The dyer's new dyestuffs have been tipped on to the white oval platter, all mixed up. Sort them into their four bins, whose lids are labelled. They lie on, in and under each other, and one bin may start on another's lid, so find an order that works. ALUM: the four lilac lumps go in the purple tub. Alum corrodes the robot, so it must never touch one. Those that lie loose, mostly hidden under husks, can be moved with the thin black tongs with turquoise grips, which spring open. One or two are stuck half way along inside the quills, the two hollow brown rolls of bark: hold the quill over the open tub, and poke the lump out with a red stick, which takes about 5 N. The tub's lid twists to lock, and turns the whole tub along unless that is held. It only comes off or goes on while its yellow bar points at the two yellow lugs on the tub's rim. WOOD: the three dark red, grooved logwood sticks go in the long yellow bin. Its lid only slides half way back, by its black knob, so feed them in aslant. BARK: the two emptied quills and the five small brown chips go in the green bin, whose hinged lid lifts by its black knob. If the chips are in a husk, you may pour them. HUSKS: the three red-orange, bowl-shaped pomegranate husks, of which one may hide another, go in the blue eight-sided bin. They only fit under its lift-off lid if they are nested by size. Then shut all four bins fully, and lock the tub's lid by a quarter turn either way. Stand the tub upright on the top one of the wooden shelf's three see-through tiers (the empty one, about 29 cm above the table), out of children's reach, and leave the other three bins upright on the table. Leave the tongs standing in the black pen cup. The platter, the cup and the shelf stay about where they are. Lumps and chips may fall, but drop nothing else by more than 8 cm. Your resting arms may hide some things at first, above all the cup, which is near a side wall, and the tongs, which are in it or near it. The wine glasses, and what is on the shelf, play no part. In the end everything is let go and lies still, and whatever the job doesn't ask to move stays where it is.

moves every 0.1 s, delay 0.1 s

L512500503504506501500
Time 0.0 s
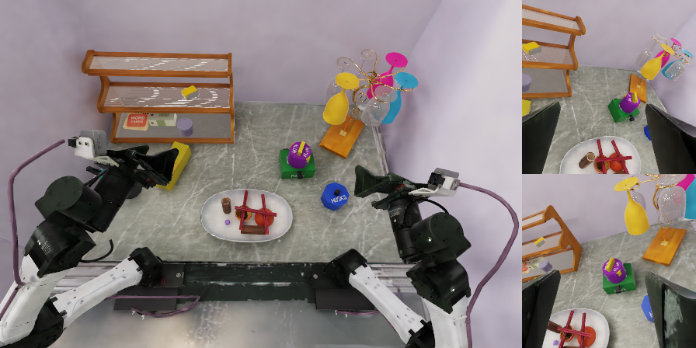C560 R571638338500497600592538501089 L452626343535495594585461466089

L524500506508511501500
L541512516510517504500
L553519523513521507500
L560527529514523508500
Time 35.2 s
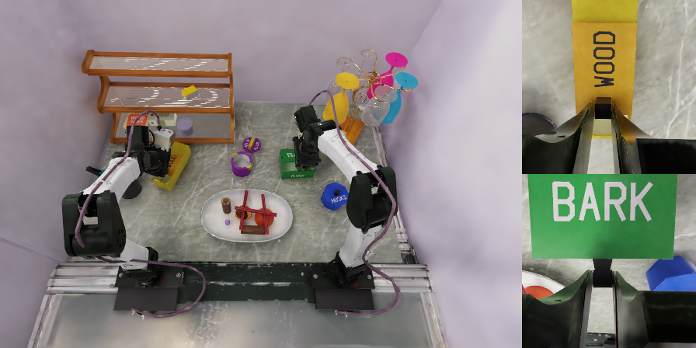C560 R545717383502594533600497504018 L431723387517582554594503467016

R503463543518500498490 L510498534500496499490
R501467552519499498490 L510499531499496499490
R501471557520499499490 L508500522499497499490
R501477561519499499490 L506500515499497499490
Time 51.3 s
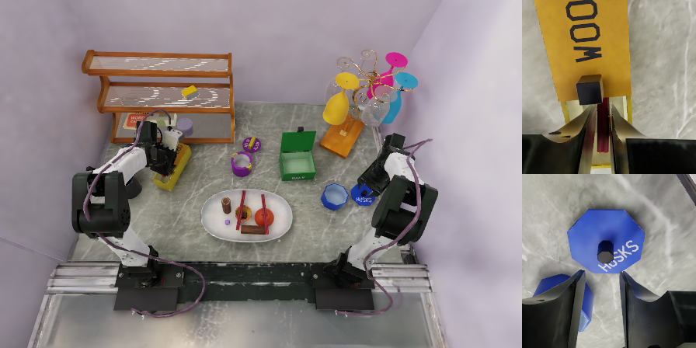C560 R605733368520597514567497425033 L433731387520587544590501456011

L500503501
L500504501
L500503500
hold
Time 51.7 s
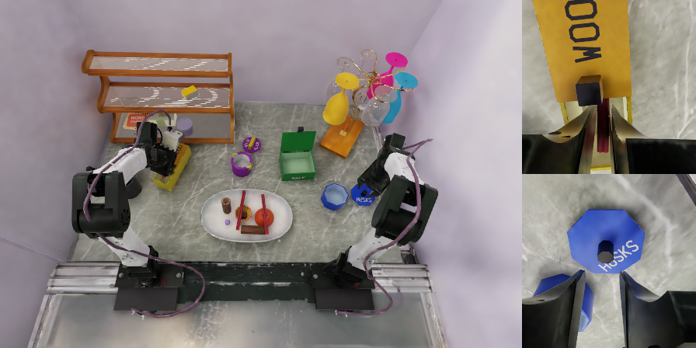C560 R605733368520597514567497425033 L433732387520587545590501456011

hold
L500498502
L501498501
hold
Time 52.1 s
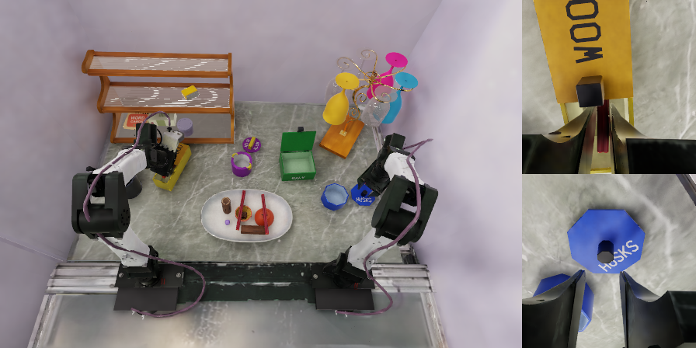C560 R605733368520597514567497425033 L433732387521586546590502456011

hold
hold
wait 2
L500500499499500500514
L500500499499500500510
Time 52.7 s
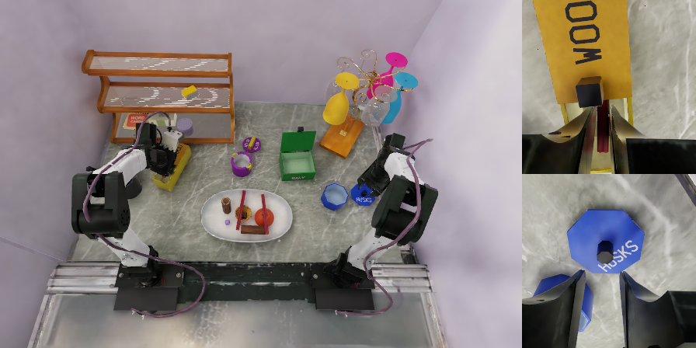C560 R605733368521597514566497425033 L433732388521586546590502456011

L500501497498500500509
L500501495
L499491490496500500500
L497481486495500500500
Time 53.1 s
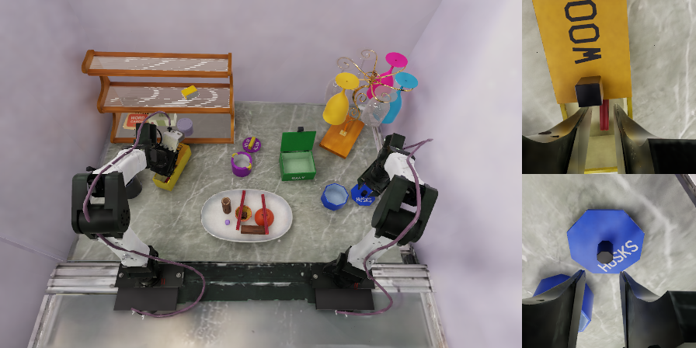C560 R605733368521597514566497425033 L433732387521586545590501456021

L496467481494497500500
L494454481495494500500
L511451474496488501500
L527454464495482503500
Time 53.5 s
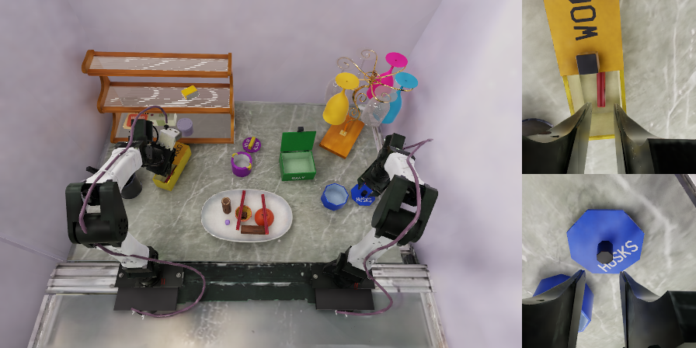C560 R605733368521597514566497425033 L433722383521587544590500457021

L543469450493479504500
L552482442491478504500
L551492442492476503500
L549500443493474503500
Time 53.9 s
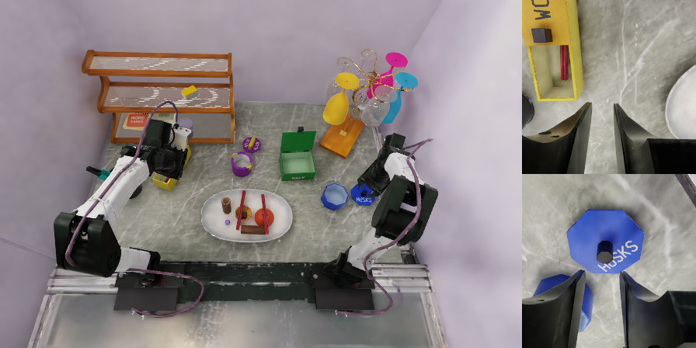C560 R605733368521597514566497425033 L449709371517587546593501464021

L553502449495475502508
L557500456498475501508
L560508459498476501506
L563514462499476501500
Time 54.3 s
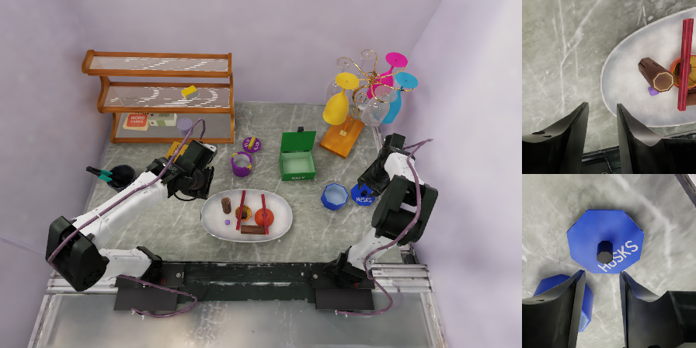C560 R605733368521597514566497425033 L470708353514589543596498473028

L562524464499479502500
L560529465500482502500
L543526474500488503500
L530519484500493503500
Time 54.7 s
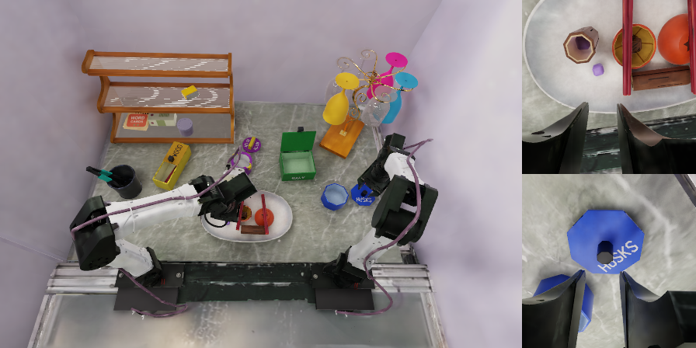C560 R605733368521597514566497425033 L493718335509592537598499480028

L515509497502494501500
L508502505504494501500
L506499507505495501500
L504499508504496501500
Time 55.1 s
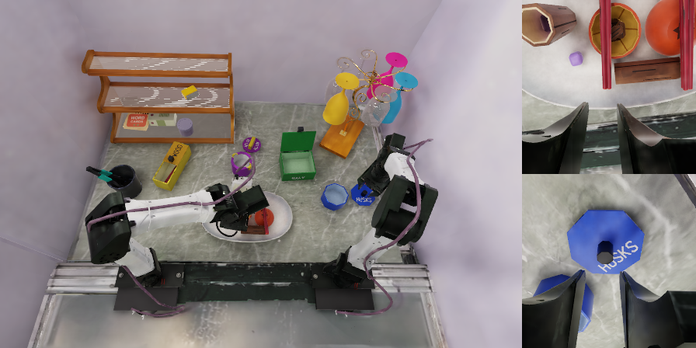C560 R605733368521597514566497425033 L495720333508593536598499483028

L504499508505497502500
L503500508505497502500
L502500507504497502500
L501501505503498502500
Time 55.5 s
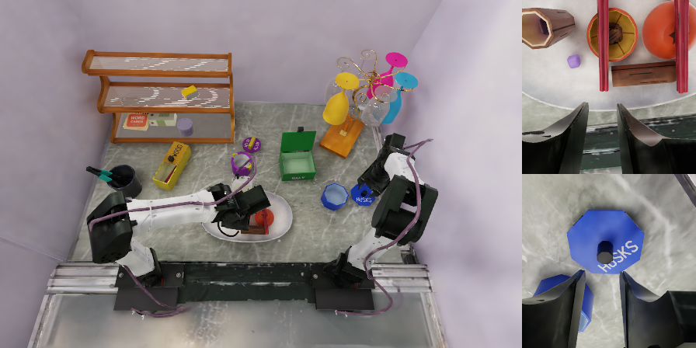C560 R605733368521597514566497425033 L496720334507592538599499484028

L499500503
hold
hold
hold
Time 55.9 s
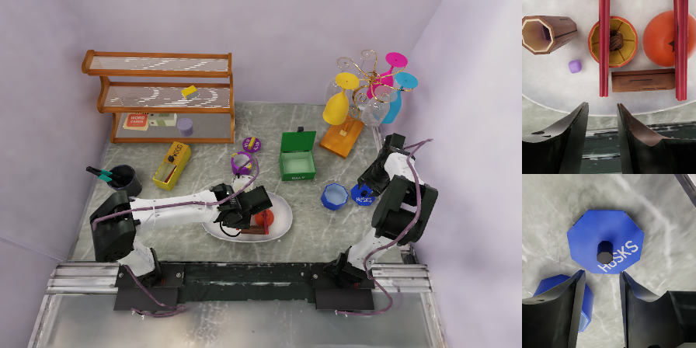C560 R605733368521597514566497425033 L496720336505591540599501486028

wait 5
L503511504500501499500
L506521510501502498500
L505530513
L501539512
L498535510499501501500
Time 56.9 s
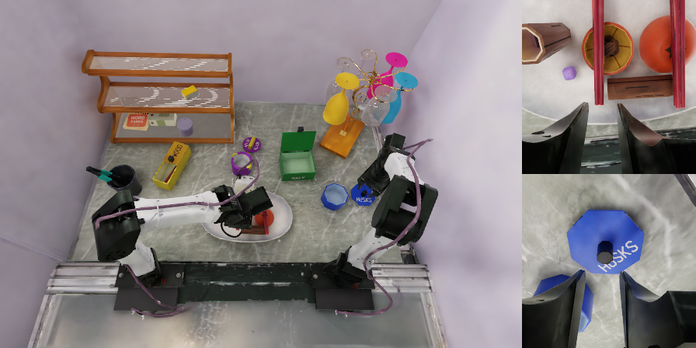C560 R605733368521597514566497425033 L498724337506591541599500486028

L498528507498501501500
L501516504
L500509500499501499500
L499506498
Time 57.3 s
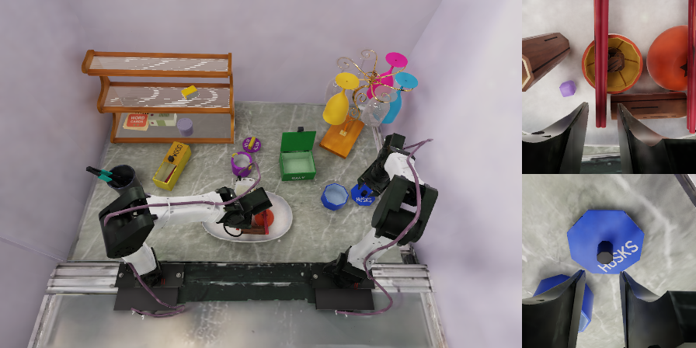C560 R605733368521597514566497425033 L497730339505591541599501486028

L498506498
L498506498
L498506498
L498506498
L498506498
L498505498
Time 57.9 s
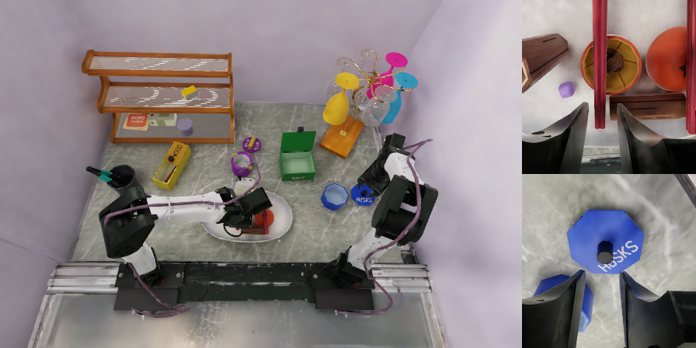C560 R605733368521597514566497425033 L497730339505591541599500486028

L499503499
hold
hold
hold
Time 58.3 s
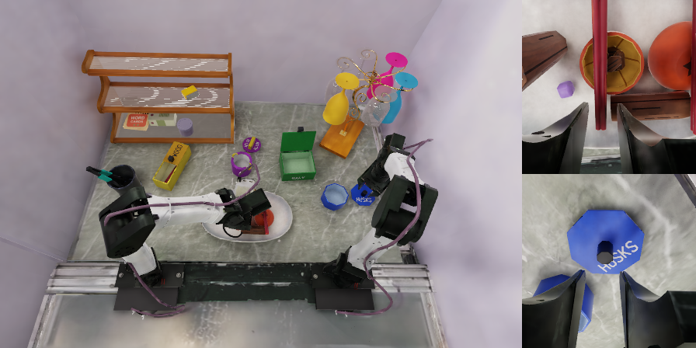C560 R605733368521597514566497425033 L497732339506591540599500485028

hold
hold
hold
L499500500500500500472
L499499500500500500472
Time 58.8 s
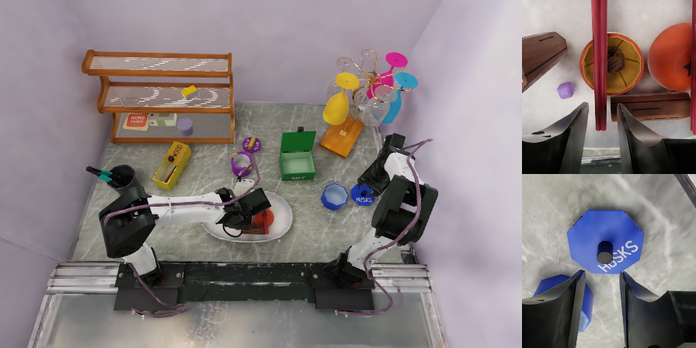C560 R605733368521597514566497425033 L497732339506591540599500485024

L499499500500500500482
L500499500500500500491
L499500499500500501491
L497500498500500501491
L494491496499500503491
L490483494498500504491
L480466490495502506491
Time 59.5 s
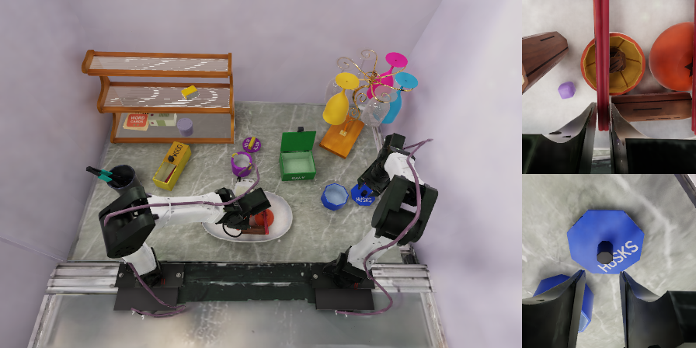C560 R605733368521597514566497425033 L496732338504592539599502485011

L475450489493503506491
L466431488491505504491
L455422486490505505491
L447419483489506505491
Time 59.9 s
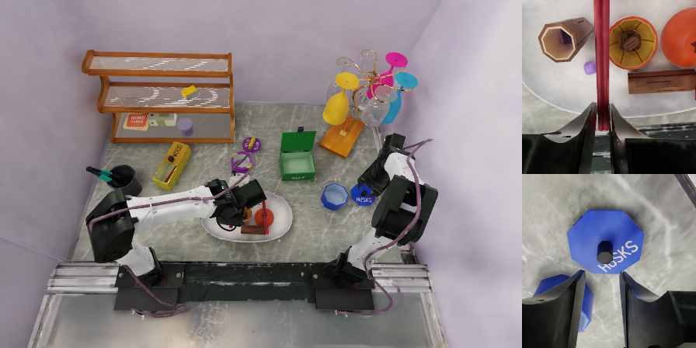C560 R605733368521597514566497425033 L489715337504594534598502483011

L446420481489507506491
L447423482490509504491
L449426484492511503491
L447431487496514498491
